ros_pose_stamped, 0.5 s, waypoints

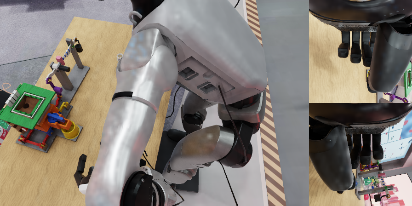R 130 -150 220, 90 -8 -42, 8 100 -1, 43, tips 6 86 207, -10 178 199, -14 79 131, -32 79 122, -51 87 115. L 139 200 279, 56 -83 -7, -71 -52 48, 59, tips -52 -77 189, -71 -190 183, -50 -79 119, -66 -78 108, -83 -83 96. Camera -54 359 879, 8 -48 -87, -99 -17 0
right_pose: {position: {x: 0.1299, y: -0.1502, z: 0.2195}, orientation: {x: 0.032, y: 0.842, z: -0.028, w: 0.538}}
right_gripper: {position: 0.0432}
right_thumb: {thumb_x: 0.0058, thumb_y: 0.0855, thumb_z: 0.2073}
right_index: {index_x: -0.0100, index_y: 0.1783, index_z: 0.1992}
right_middle: {middle_x: -0.0143, middle_y: 0.0787, middle_z: 0.1311}
right_ring: {ring_x: -0.0317, ring_y: 0.0794, ring_z: 0.1218}
right_little: {little_x: -0.0515, little_y: 0.0871, little_z: 0.1152}
left_pose: {position: {x: 0.1388, y: 0.1997, z: 0.2785}, orientation: {x: 0.711, y: -0.172, z: 0.504, w: 0.459}}
left_gripper: {position: 0.0594}
left_thumb: {thumb_x: -0.0523, thumb_y: -0.0768, thumb_z: 0.1895}
left_index: {index_x: -0.0710, index_y: -0.1898, index_z: 0.1834}
left_middle: {middle_x: -0.0497, middle_y: -0.0792, middle_z: 0.1192}
left_ring: {ring_x: -0.0656, ring_y: -0.0785, ring_z: 0.1080}
left_little: {little_x: -0.0833, little_y: -0.0833, little_z: 0.0958}

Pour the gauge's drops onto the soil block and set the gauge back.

right_pose: {position: {x: 0.1253, y: -0.1598, z: 0.2153}, orientation: {x: 0.032, y: 0.846, z: -0.044, w: 0.530}}
right_gripper: {position: 0.0514}
right_thumb: {thumb_x: 0.0058, thumb_y: 0.0858, thumb_z: 0.2074}
right_index: {index_x: -0.0100, index_y: 0.1774, index_z: 0.1992}
right_middle: {middle_x: -0.0143, middle_y: 0.0786, middle_z: 0.1309}
right_ring: {ring_x: -0.0317, ring_y: 0.0794, ring_z: 0.1217}
left_pose: {position: {x: 0.1389, y: 0.1994, z: 0.2787}, orientation: {x: 0.711, y: -0.173, z: 0.504, w: 0.459}}
left_gripper: {position: 0.0621}
left_thumb: {thumb_x: -0.0525, thumb_y: -0.0773, thumb_z: 0.1897}
left_index: {index_x: -0.0710, index_y: -0.1891, index_z: 0.1835}
left_middle: {middle_x: -0.0497, middle_y: -0.0792, middle_z: 0.1190}
